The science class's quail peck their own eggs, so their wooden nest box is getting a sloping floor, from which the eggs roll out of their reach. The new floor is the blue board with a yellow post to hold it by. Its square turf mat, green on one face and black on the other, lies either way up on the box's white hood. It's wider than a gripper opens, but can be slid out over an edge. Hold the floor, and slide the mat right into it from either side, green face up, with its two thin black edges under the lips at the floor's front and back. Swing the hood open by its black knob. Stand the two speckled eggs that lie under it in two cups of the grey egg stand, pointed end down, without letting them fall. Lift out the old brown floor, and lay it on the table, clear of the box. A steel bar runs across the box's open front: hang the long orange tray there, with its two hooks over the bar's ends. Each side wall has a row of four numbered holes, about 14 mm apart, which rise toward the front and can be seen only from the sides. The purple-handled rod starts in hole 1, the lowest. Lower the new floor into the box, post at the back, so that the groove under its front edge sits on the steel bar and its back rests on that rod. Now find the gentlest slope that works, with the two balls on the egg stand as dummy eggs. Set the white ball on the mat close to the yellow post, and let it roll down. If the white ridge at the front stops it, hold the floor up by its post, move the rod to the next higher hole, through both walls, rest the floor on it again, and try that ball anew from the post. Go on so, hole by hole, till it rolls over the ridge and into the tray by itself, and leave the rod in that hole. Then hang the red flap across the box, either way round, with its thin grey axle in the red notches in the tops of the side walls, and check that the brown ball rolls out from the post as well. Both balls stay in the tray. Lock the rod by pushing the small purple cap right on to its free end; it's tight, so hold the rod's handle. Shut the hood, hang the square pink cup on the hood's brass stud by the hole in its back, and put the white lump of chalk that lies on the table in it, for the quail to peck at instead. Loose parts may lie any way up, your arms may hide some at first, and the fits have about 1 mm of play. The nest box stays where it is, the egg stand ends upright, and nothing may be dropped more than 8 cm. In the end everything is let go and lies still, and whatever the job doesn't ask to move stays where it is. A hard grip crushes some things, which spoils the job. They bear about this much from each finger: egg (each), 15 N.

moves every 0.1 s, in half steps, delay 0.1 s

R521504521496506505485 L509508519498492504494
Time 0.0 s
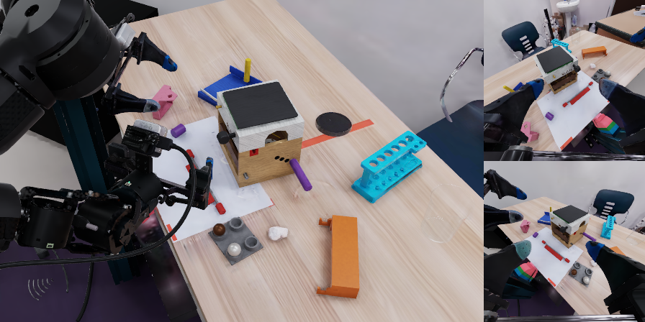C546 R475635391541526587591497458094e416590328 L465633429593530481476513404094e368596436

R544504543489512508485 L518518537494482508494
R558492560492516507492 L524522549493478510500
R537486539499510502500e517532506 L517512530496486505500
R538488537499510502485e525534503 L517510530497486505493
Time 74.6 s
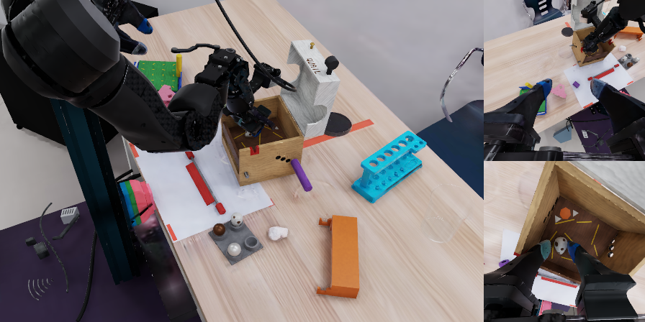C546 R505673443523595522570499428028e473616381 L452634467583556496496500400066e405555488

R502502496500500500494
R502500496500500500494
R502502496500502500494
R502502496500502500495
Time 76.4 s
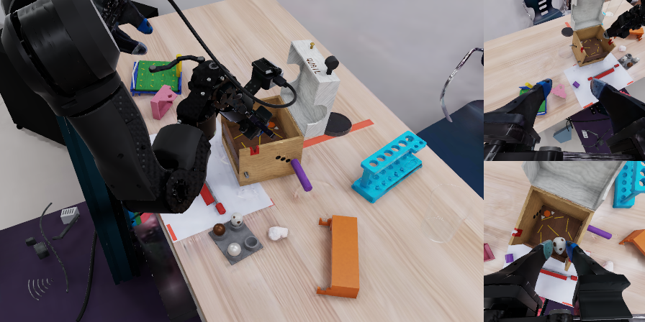C546 R508655427540581542564507424022e468619354 L452634467583556496496500400066e405555488

R494504438515508487500
R496510437513508486500
R499510436516506481500
R495518431512506484500
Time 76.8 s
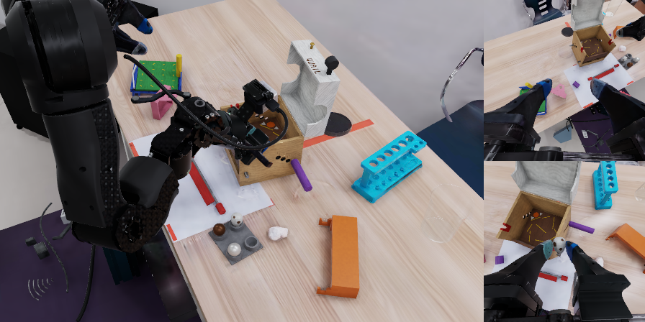C546 R509655414553569549561509422022e456617341 L452634467583556496496500400066e405555488

R491530434509504486500
R491538439508502488500
R491548434505502489500
R491550439503502488500
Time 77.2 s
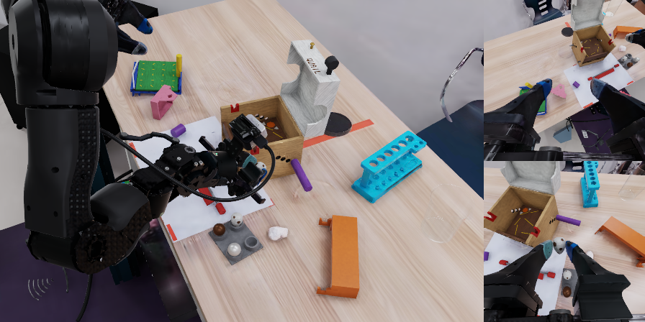C546 R507660402561558554561508421022e449612331 L452634467583556496496500400066e405555488

R489554438503502488500
R489552444502500490500
R493538459501500494500
R495528469501500494500
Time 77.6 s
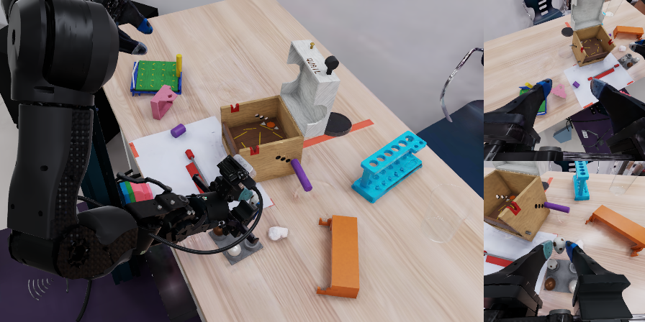C546 R506669391566551555562505421022e445610329 L452634467583556496496500400066e405555488

R496524471503500495500
R495528473500502496500
R494522480500502496500e490508511
R495516487502500496500
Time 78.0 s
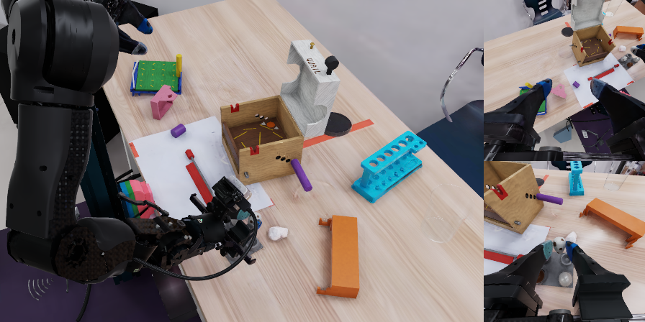C546 R505673385568547556562503421022e445610329 L452634467583556496496500400066e405555488

R498514486
R497514488502500496500
R499510493
R501510494
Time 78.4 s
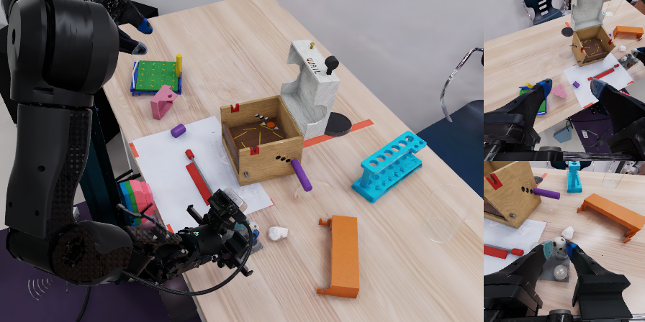C546 R504676382569546556562503421022e444611330 L452634467583556496496500400066e405555488

R501508494502500496500
R501504498
hold
R501498507
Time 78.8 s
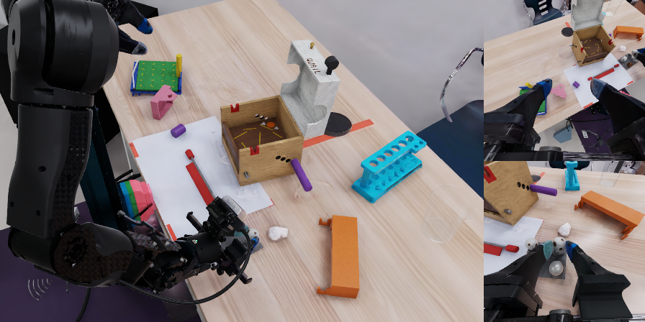C546 R504678380570545555561502421022e444611331 L452634467583556496496500400066e405555488

R501498507
R501498507
R500498504
hold
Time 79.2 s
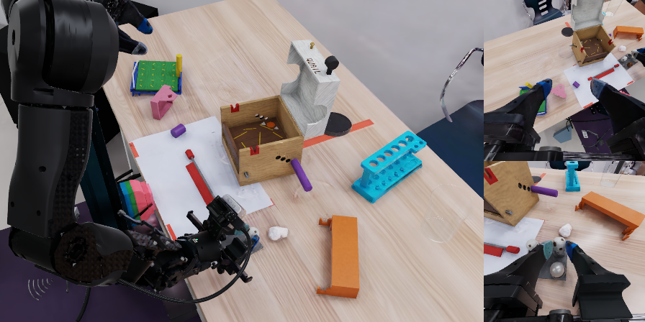C546 R504677380570544556561502421022e444612332 L452634467583556496496500400066e405555488

hold
R503504504508506502500
R506510505514514502500
R506510501510512502500
R504510497
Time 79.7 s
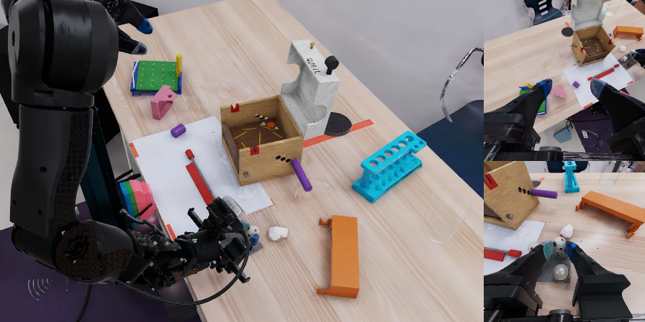C546 R504678382572541555558507419022e444613334 L452634467583556496496500400066e405555488

R504512495
R502512496
R501506498500500500514
R501502498500500500511
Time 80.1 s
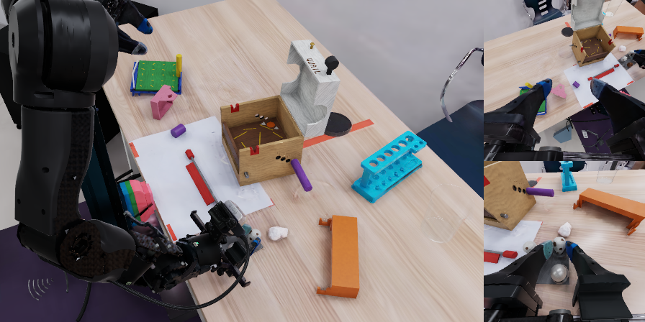C546 R505680381573541554556508418024e444615335 L452634467583556496496500400066e405555488

R500500500500500500506
hold
hold
hold
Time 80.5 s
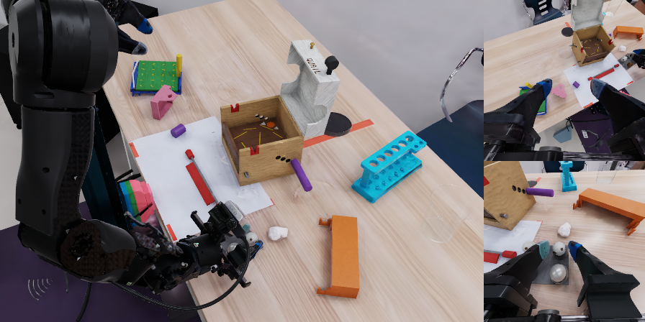C546 R505680381573541554557508418033e444614335 L452634467583556496496500400066e405556488

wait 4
R485486484496498503500 L500522480505512509495
R470472470495496502500 L503546461508524515495
R475478473 L503536470504516511495
R507474486487492505527 L500540471506514511494
R536458493477484507527 L499554460509524518494
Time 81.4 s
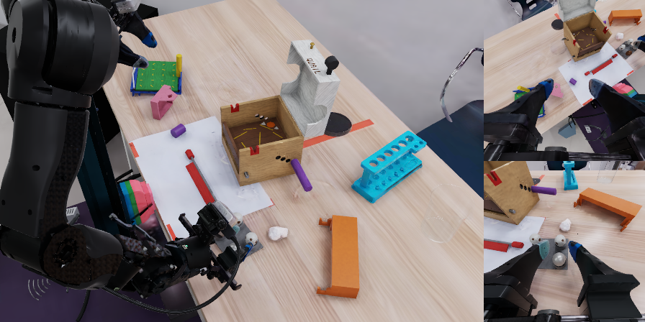C546 R501677378570545555560506420039e442610330 L453640461577562488482504402059e402561488

R537458495485488500515 L500538471504512511494
R533472500484486501513 L501538470504510511494
R532486497474482508512 L500552458508522517494
R534478498484486501506 L506534474502510510494
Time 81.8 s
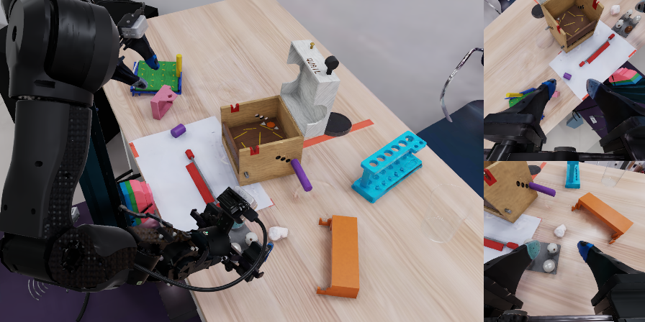C546 R507672376562557554568497426067e447605324 L452649453567572481465508407050e393571486

R539480503485486500500 L525522481504508506494
R538496498474480508500 L533526476512522512494
R555490499471476504500 L552516474512524512494
R560490499472476503500 L567504478514524509494
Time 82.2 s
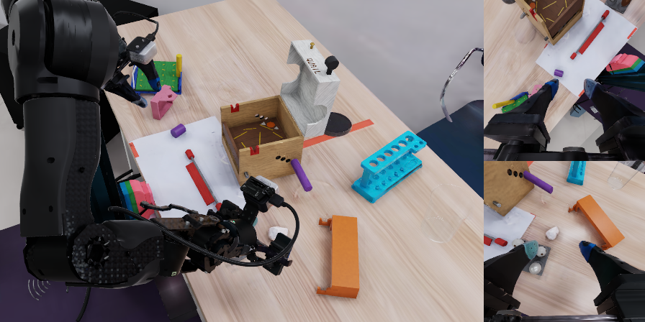C546 R515670376553567552576489436071e455602322 L453657447553581477451507413042e387585479

R554496499471476504500 L576496483516524508494
R554498492469478505500 L577494481515526509494
R556496493469478505500 L580492480514526507495
R556494493470478504500 L580492480514526507500
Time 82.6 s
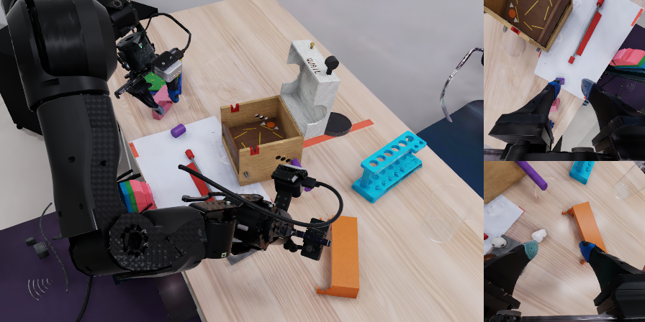C546 R524670376540580545587482454071e466602325 L463659443537590478434509425034e394602474

R558496494471478504500 L576494480515528511500
R554498497471478506500 L576494478515528511500
R557496496471480504500 L576494478515528509500
R556494498471480504500 L573494477515528511500
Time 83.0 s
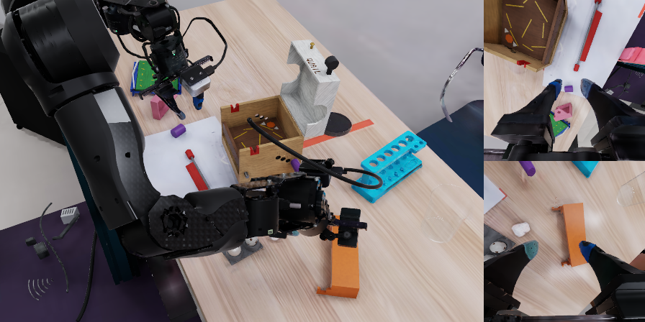C546 R534670376529590532594479474071e476604332 L474660439522596483420507440032e412612470

R547512500479486503500 L568496477516528514500e617492491
R538526504486492502500e545492545 L567496478516528514500e614478492
R517522501492496503500e533486524 L551492495514518504500
R511506496 L546490495512514503500
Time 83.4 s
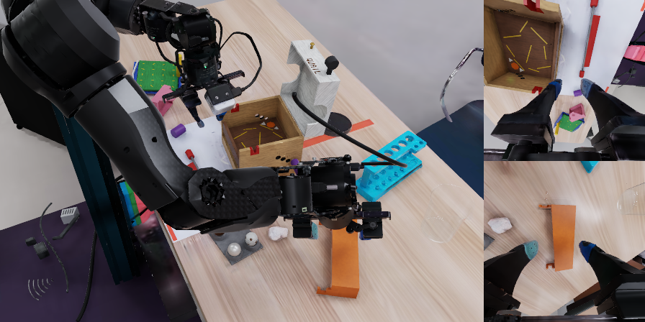C546 R541673376524595522597479487071e484604340 L484661435508599489410502456032e432612467

R507496499 L535500492511518510500
R504498495 L535500486509516509500e566470491
R502498496 L527498489506510505500e553464500
R502498496e510484493 L525500503508508502500
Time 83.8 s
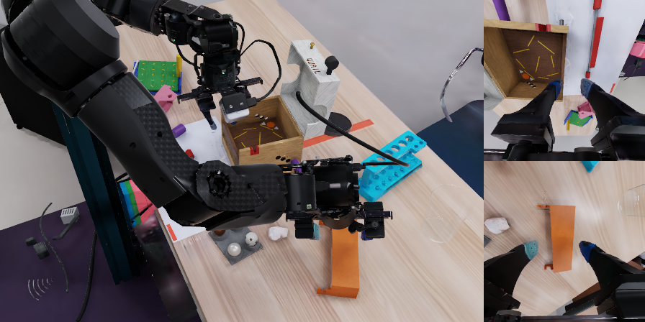C546 R542673376524595522597479487071e486602341 L489662432500600494406498466032e442609465

Re511482494 L517506506506504501500
R504498497 L510512498
R504498502 L506514496502504501500e518486500
L506514496501504503500e520484500
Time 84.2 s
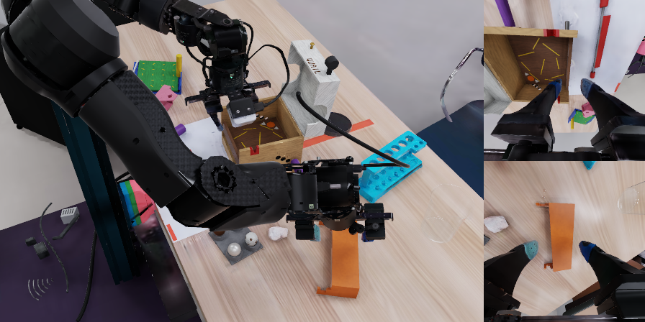C546 R542673376524595521597479487071e487601341 L492663432499600497405498469032e446606464

L511512505504504502500
Re510486498 L510506502
Re510486498
R502498496
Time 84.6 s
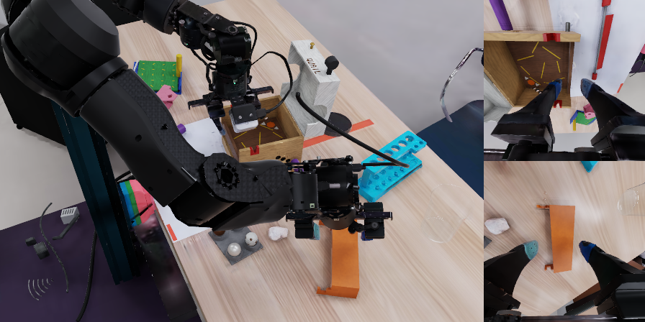C546 R542674376524595522597479487071e488600340 L493665432498600497404497471032e449605463

hold
hold
hold
hold
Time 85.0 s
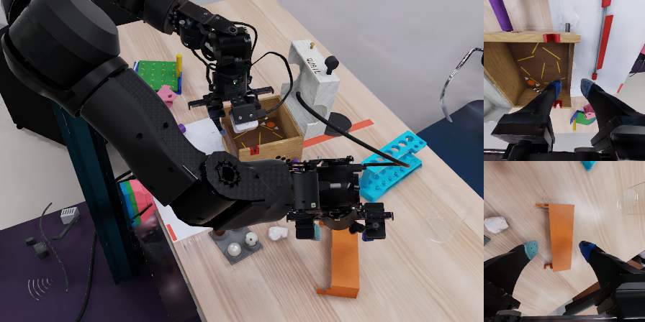C546 R542673376524595522597479487071e488599340 L493665432498600498404498471032e449605463

hold
hold
R506516505 L499512502
R511530510 L498522504
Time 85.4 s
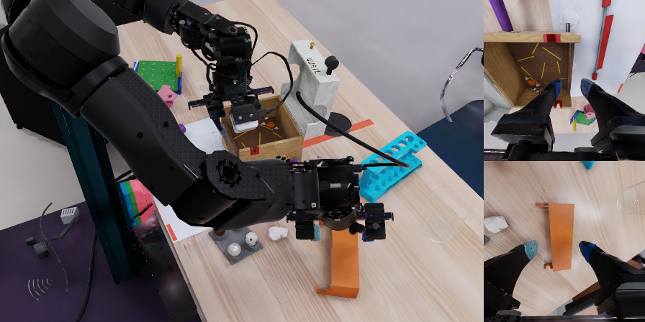C546 R543674376524595522597478486071e489599341 L493665432499600498404498471032e449605463

R508534511 L494526504
R505526509 L491524500
R506520505 L492520498
R505516504 L495514497
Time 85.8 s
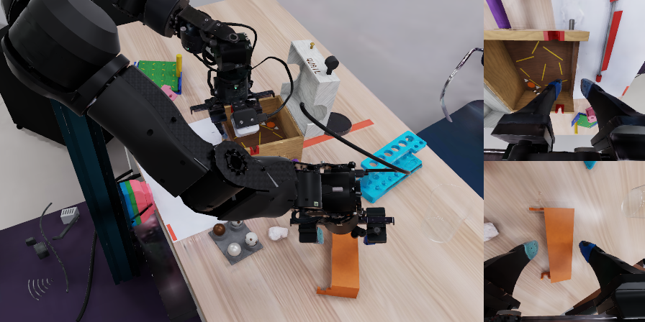C546 R545679378524594522597478486071e490601347 L494669433500600498404499471032e449605462

R501510503 L495516497
R497504501 L495518497
L492520498
L493518497
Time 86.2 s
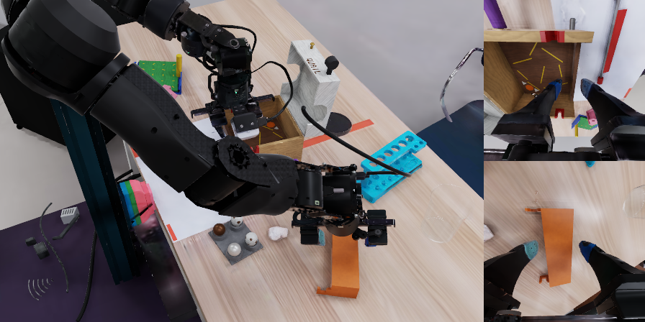C546 R545680378525594522596478485071e491602349 L494671433500600498404499471032e448606462

L495514497e493514488
R497502501497498501460 L495508497501500503467e492512489
R497502501497498501460 L492504494499498502467
R498500504499500502460 L494504495499500502482
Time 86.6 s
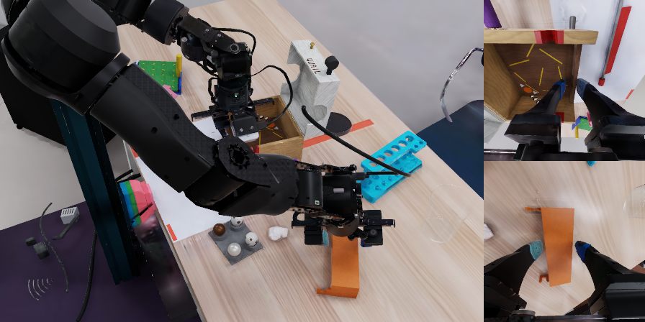C546 R545681378524595521597478486052e491602349 L493673433499600499404499471012e448607460

R500500504500500500460 L498502499500498500495
R499500502500500500460 L498502499500498500495
R499500502500500500460 L498502499500500500495
hold
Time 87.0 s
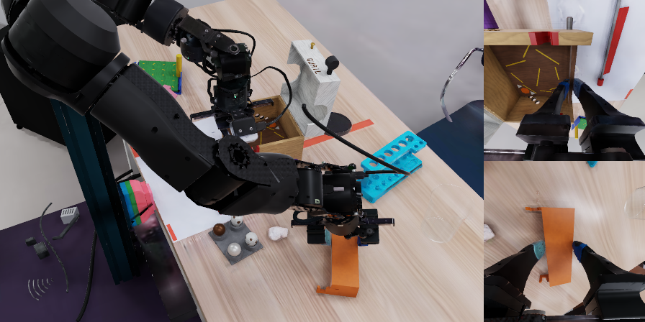C546 R545681378524595521597479487047e491602349 L493673433499600499404498471006e448608460

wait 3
R501476498 L495478497
R501450498 L490456498
R502460501 L493434497
R502484505 L494424499
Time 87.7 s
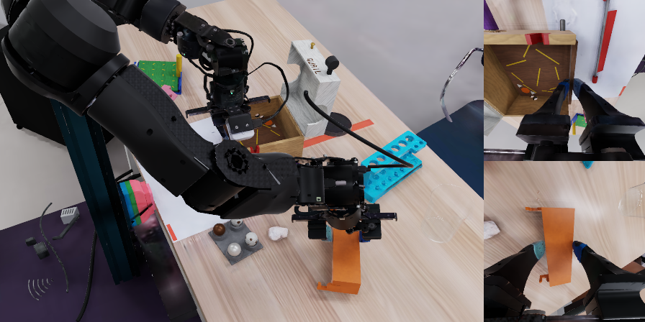C546 R545676377524595519597478486047e491600346 L490669432497600498404496471006e447607462

R499498506 L502434501
L500438520500494496495e507458541
Re507490499 L492436536499486497495e501448554
R498500504e508490497 L502446543504490495495
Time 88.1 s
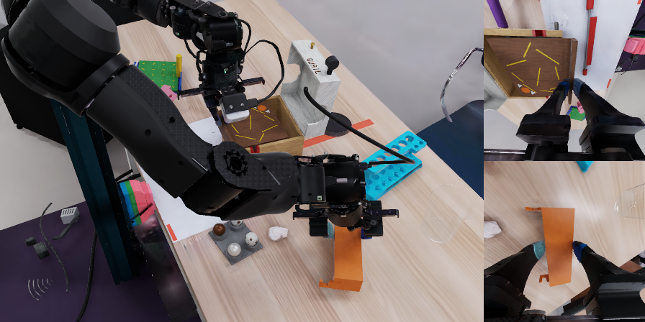C546 R545675378524595520597479486047e490600345 L487657431496600495405494468006e446603467

R504496497 L503454559506482496495
R506494496 L493456558501476498495
L495456564504476497495e476458546
L493456567503476499495
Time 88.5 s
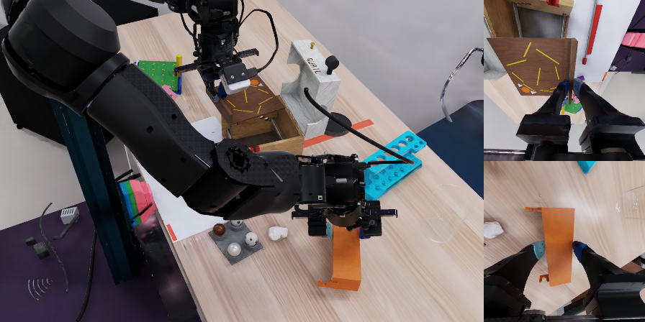C546 R545675378524595520597479487047e491599344 L486649441497600496411495455006e443597475

L491454571503476499495
L493458567504476497495
L492482569504474497495
L489506572501472498495
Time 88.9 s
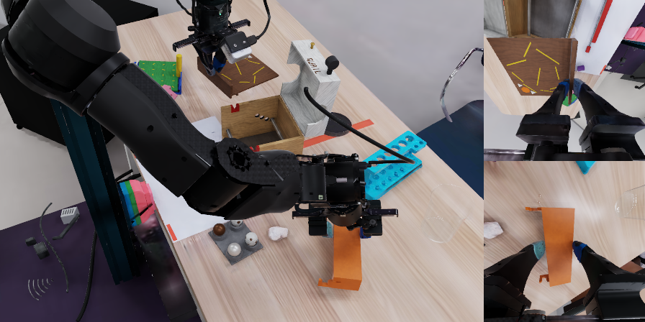C546 R545674378524595520597479487047e491599344 L484643452497600496419495441006e438590482

L491510549500480500495
L488530541501484503495
L490550535497484501495
L484562543498482504495
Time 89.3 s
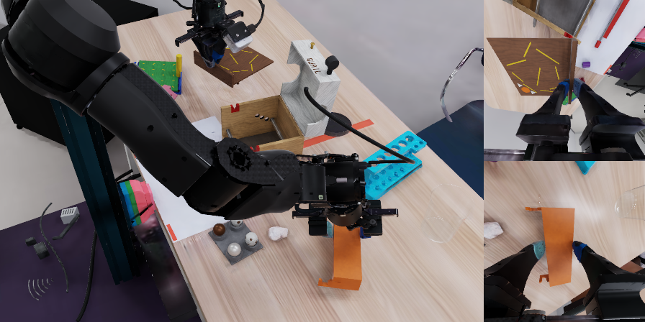C546 R545674378524595521597479486047e491599344 L483646462499600495428496431006e433590484

L482566544500482504495
L483566541498482504495
L481564540498482504495e484532488
L481564542500482504495e487534485
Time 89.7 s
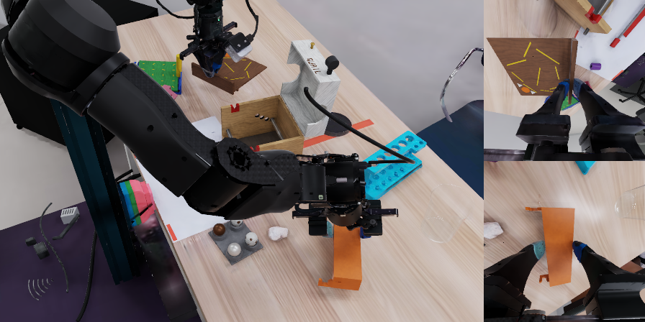C546 R545674378524595521597479486047e491599344 L481659470500600496437496422006e430593484

L482568534496480505495
L484564530496484505495
L491538520497490501495
L495532515497492501495
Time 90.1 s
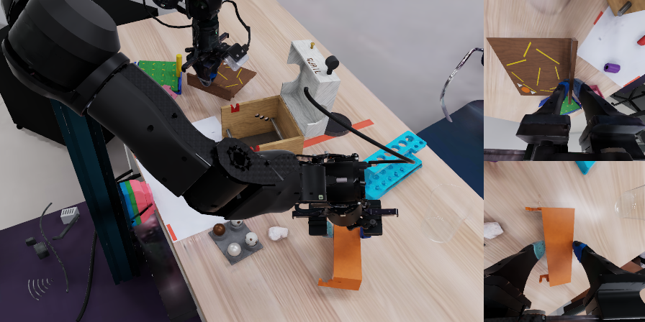C546 R545674378524595521597479486047e491599344 L478671478498600495447495415006e429598481

L498534514497492501495
L494534517501492503495e506520483
L497528512499494502495e505518485
L499522502496494500495
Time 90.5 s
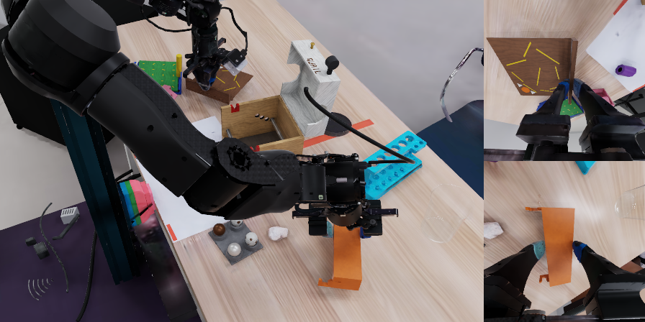C546 R545674378524595521597479486047e491599344 L477677482498600495452495413006e430601479

L500518500
L503514499
L504514497
L501514498
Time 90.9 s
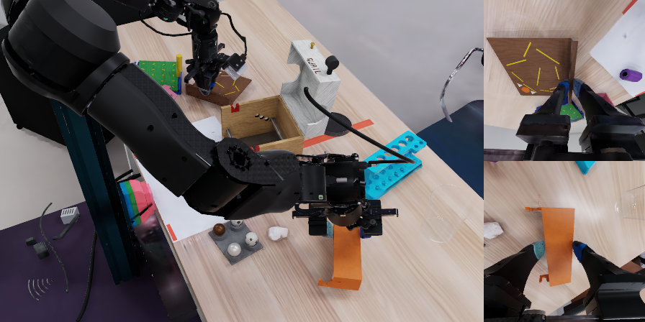C546 R545674378524595521597479486047e491599344 L477681483498600494454494412006e431603477

L501514498
L501512498
L501506498498502499518
L502504496498502499518
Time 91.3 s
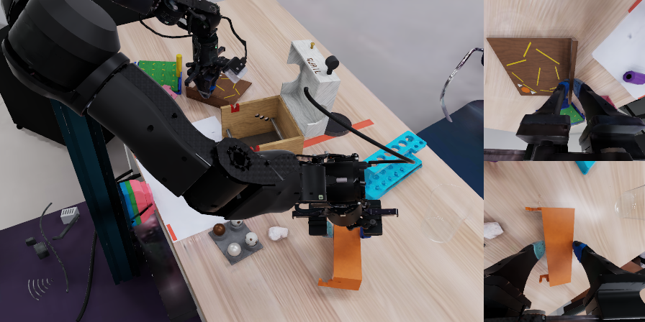C546 R545674378524595521597479486047e491599344 L477683483498600494453494412007e432603476

L499502497500500500513
hold
hold
hold
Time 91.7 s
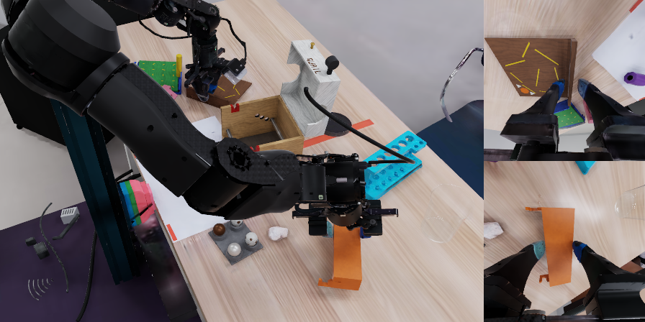C546 R545674378524595521597479486047e491598344 L477684483499600494453494412022e432604476

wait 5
R481486518506506511490 L500472500
R459472536512512521490 L500446500499502497500
R463474536512508517490 L504450506
R458476533511508518490 L502462510502508490500
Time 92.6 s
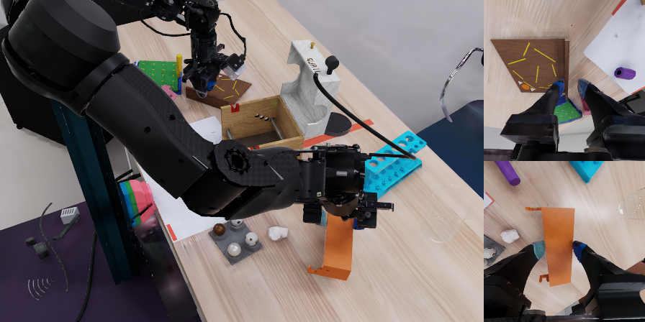C546 R541671382518595524597487480047e491598343 L476678481498600493451493413022e429602479

R450474532511512525490 L500470500501514483500
R463476531509508518490 L496478498500512485500
R462476533509508518490e503488493 L487484499500514485500
R453472535511512525490e502488490 L489482495501518478500
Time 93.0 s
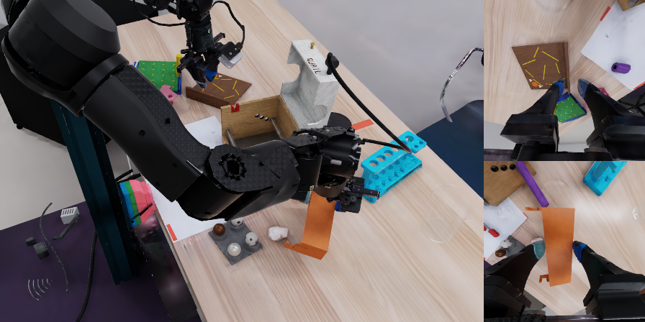C546 R533665389506595531596503472047e490597341 L478672481508599493443499418022e423599482

R465474528509506518490 L489486495499514484500
R467472533510508516490 L486486496500514485500
R459466536510514522490 L492482494501518478500
R462472533511508518490 L490486493499514484500
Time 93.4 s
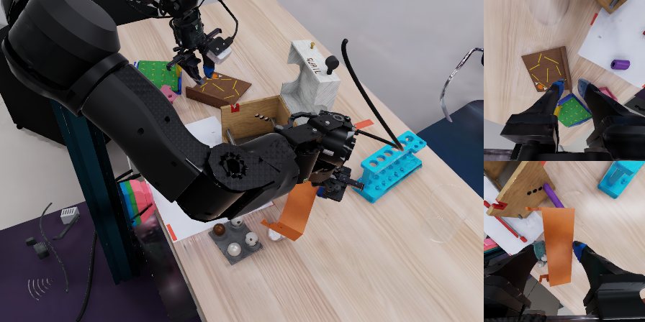C546 R526660395495593537592519465047e490596339 L477669479522597491434508426022e416596484

R461474532511508518490 L486488498500512485500
R454472532511512525490 L491482496500518480500
R460476530509508518490 L489486495500514485500
R461476531509508518490e484522501 L488486497500514485500
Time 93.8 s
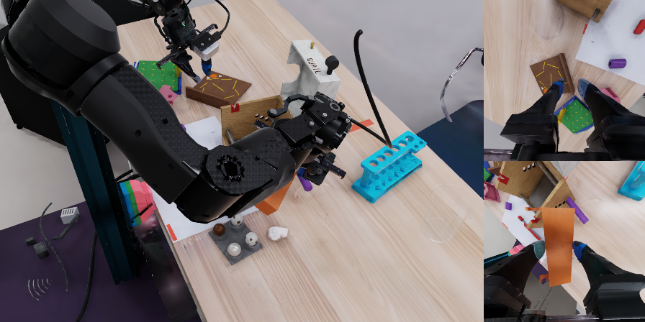C546 R518654403486588546585535461047e490596339 L476665477534593488427518434022e410592486

R453472535511512525490e480530504 L491484491500518480500
R456476537512508521490 L489488495500512485500
R456474537513508519490 L485488495500514487500
R452470537513512524490 L488484492500518480500
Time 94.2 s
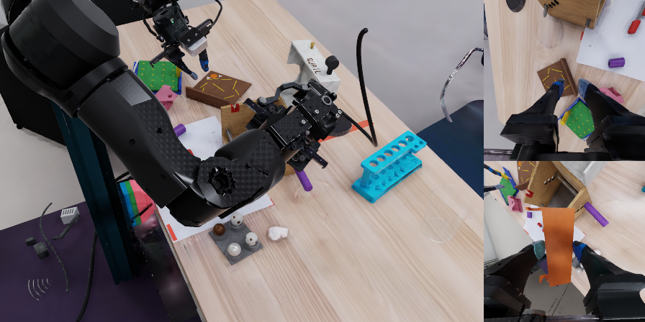C546 R511649409478582553576548457047e487600339 L475662475544588484423528442022e406589487

R459474532511508518490e478532510 L489488495500514485500
R460474534511508518490e473540516 L487490494500514487505
R452468542513512524490 L491484491500518480505
R456474533510508520490 L489488495500514485500
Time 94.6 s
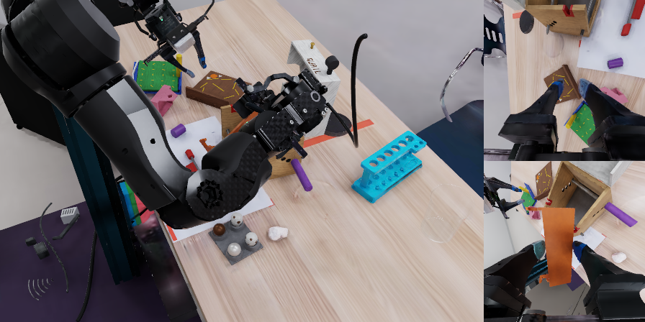C546 R503643416472574561565562455047e483605341 L475658473554581478421539452025e402585487

R458474533510508520490 L487488494500514487500
R453468540513512524490e462542524 L489482490500518480500
R457472535513508519490 L489486495500514485500
R459474532512508521490 L486488493500514487500
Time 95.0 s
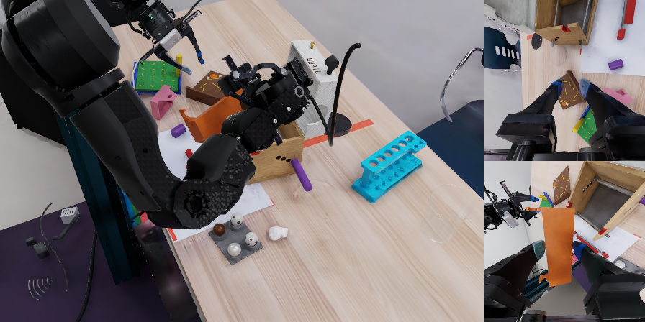C546 R495637423467564569552574456047e479610344 L473654471561574471422549462027e400582487

R454470536513512524490 L489482490500518480500
R458472533513508519490e460534528 L489486495500512485500
R456470533512508521490e456534533 L485486495499512484500
R455466539513514524490 L485480491499516478500
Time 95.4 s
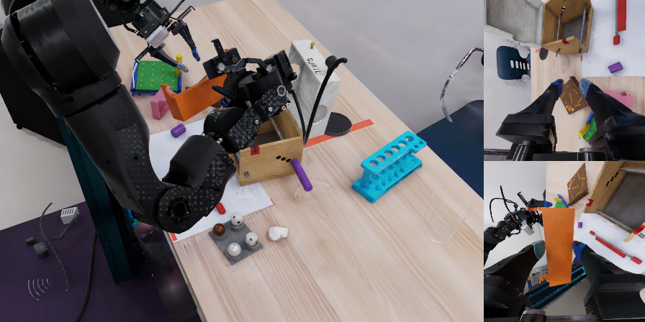C546 R488632429464554576537583459047e473615348 L472650468567565463426560470027e398580487

R459472532511508518490 L485488495500512485500
R461472531510508520490 L483486494500512487500
R455466539513514524490e437528546 L485478491499514479500
R456470533512508521490e433526548 L485484495500510485500
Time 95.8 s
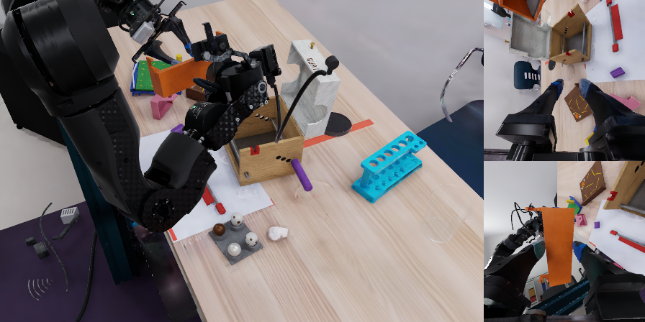C546 R480626436464543583522590463047e466619352 L470645465571554455432570477027e397579487

R459470532512510521490 L484486492500512485500
R461468537513514524490 L485478489499516478500
R460472530512508521490 L486486493499512484500
R476488513505502509490e467504520 L484484492500512482500
